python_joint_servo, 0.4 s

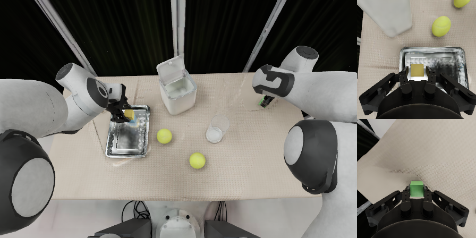R joints -9 40 -5 -101 5 141 63, 638 -410 38, 0 0 -100, -82 58 0, 32. L joints 6 23 -2 -125 -34 142 76, 547 231 70, 0 -36 -93, -100 -1 0, 52. Camera 194 -11 853, 39 2 -92, 2 -100 -1
right.servo_j([-0.160, 0.694, -0.087, -1.769, 0.088, 2.459, 1.103])
right.gripper.move(0.032)
left.servo_j([0.097, 0.405, -0.035, -2.186, -0.596, 2.483, 1.335])
left.gripper.move(0.052)

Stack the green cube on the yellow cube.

right.servo_j([-0.119, 0.504, -0.091, -1.852, 0.063, 2.351, 1.093])
right.gripper.move(0.000)
left.servo_j([0.093, 0.368, -0.028, -2.196, -0.579, 2.456, 1.322])
left.gripper.move(0.064)
